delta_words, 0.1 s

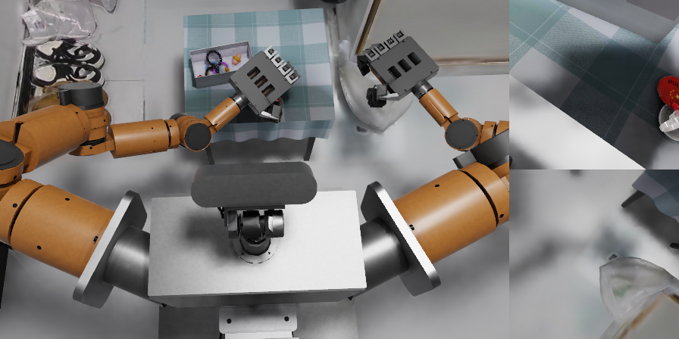R 323 1156 681, -8 99 8, -5 7 -100, 52, tips -94 -74 149, -106 -127 153, -80 -144 151, -37 -90 43, -19 -109 35. L 60 1207 670, 5 98 18, 22 -19 96, 54, tips -94 73 150, -106 130 153, -81 146 152, -37 90 43, -19 109 34. Camera 1279, -1 94 34, 100 1 0

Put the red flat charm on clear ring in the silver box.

R right 0 close 1t501500500i500499500m500500500r500500501l500500500 L left 6 down 10 away 2 tipaway 0 close 1t500500500i500500500m501499500r500500500l500500500
